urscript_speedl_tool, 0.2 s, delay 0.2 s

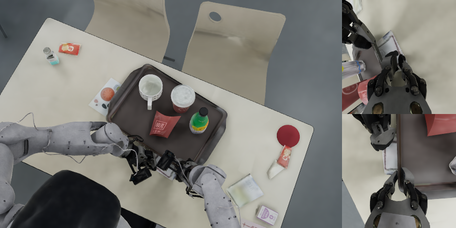R 23 1489 129, -42 86 28, 54 -1 84, 9. L -67 1511 136, 65 68 -33, -75 52 -41, 0. Camera 1530, 0 98 22, 100 0 0

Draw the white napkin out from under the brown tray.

speedl(in_tool([0.000, 0.000, 0.000, 0.00, 0.00, 0.00]), a=5) # right
rq_move(255) # right
speedl(in_tool([-0.012, 0.005, 0.013, 0.01, 0.01, -0.01]), a=5) # left
rq_move(255) # left
